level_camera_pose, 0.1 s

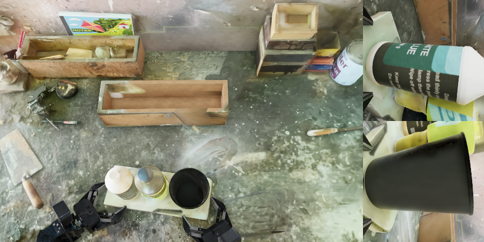R 11 871 101, -53 24 81, 85 10 52, 89. L -222 867 136, 75 25 61, 65 -11 -75, 87. Camera 891, -4 92 39, 100 4 0
R503718275447524581585510552089 L445717284575525561565489425087

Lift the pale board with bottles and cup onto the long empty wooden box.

R500711275444521580583511555078 L448711283578522559562489422076
